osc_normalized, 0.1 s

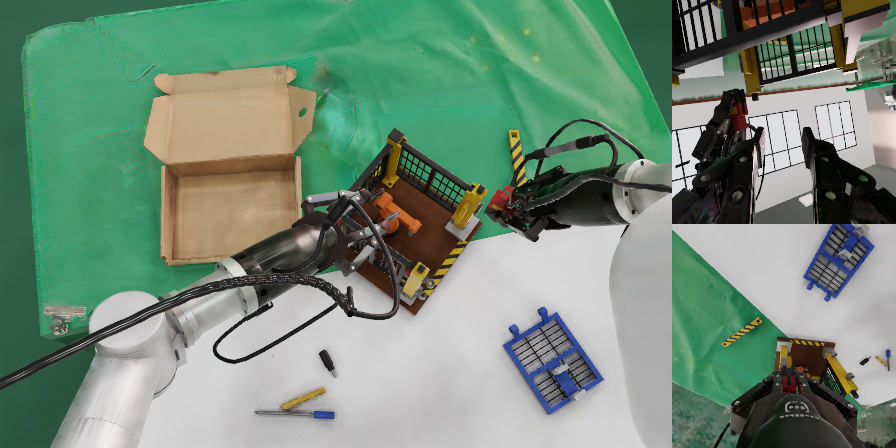R 417 -110 173, 31 36 -88, -75 66 0, 23. L 424 76 234, 43 -84 -32, 90 40 16, 32. Camera 148 184 988, 33 -5 -94, -15 -99 0

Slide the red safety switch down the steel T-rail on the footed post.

[0.037, -0.002, -0.014, 0.015, -0.019, -0.038, 1.00, 0.035, 0.066, 0.014, 0.033, -0.025, 0.070, 0.45]
